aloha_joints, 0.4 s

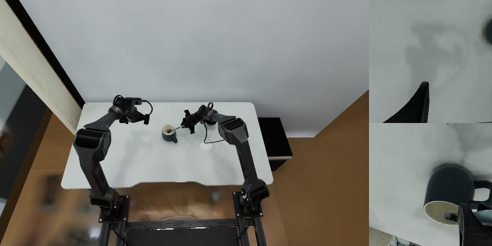R joints 23 139 -95 45 36 59, 453 -24 130, 15 49 -86, -93 -23 -29, 12. L joints -12 106 -74 4 47 -9, 402 225 261, 22 -3 -97, -10 -99 1, 99. Camera -189 4 1154, 54 -3 -84, -4 -100 1
[-0.213, 1.845, -1.296, 0.061, 0.821, -0.151, 0.99, 0.393, 2.426, -1.662, 0.792, 0.634, 1.038, 0.12]

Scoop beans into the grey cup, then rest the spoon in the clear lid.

[-0.213, 1.845, -1.296, 0.061, 0.821, -0.151, 1.00, 0.561, 2.417, -1.789, 0.123, 0.621, 1.592, 0.00]
